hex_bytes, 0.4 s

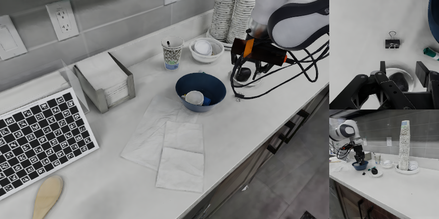R 289 481 606, 6 99 12, -90 0 43, 50. Camera 592, 1 74 67, 100 -1 0

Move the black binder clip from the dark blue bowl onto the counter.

8048067FC8008008006E2
